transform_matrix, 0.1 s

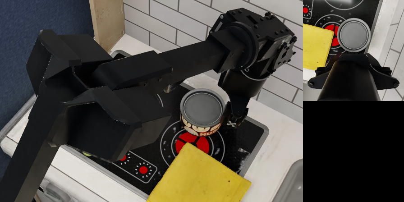R 390 -88 61, -4 12 -99, 96 27 0, 43. Camera 30 -191 635, 44 30 -84, 56 -83 0
matrix: -0.264 0.964 -0.036 0.390 0.956 0.266 0.122 -0.088 0.127 -0.002 -0.992 0.061; gripper: 0.043

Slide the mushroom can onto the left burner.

matrix: -0.295 0.954 -0.043 0.395 0.946 0.299 0.129 -0.093 0.137 -0.003 -0.991 0.062; gripper: 0.044
